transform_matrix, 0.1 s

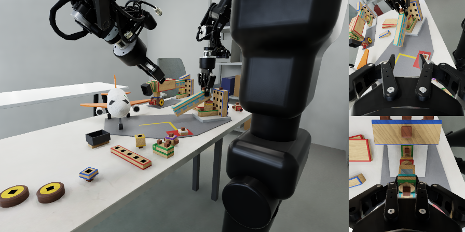R 342 -201 128, 1 2 -100, -85 53 0, 32. L 317 142 234, 14 -81 -57, -92 10 -37, 50. Camera -131 587 296, 62 -73 -29, -77 -64 0
right matrix: -0.529 -0.849 0.009 0.342 -0.849 0.529 0.020 -0.201 -0.022 0.003 -1.000 0.128; gripper: 0.032
left matrix: -0.353 -0.925 0.141 0.317 -0.578 0.097 -0.810 0.142 0.736 -0.368 -0.569 0.234; gripper: 0.050

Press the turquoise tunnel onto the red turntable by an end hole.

right matrix: -0.532 -0.844 0.067 0.336 -0.836 0.536 0.114 -0.210 -0.132 0.004 -0.991 0.129; gripper: 0.000
left matrix: -0.353 -0.925 0.141 0.317 -0.578 0.098 -0.810 0.142 0.735 -0.367 -0.569 0.234; gripper: 0.052
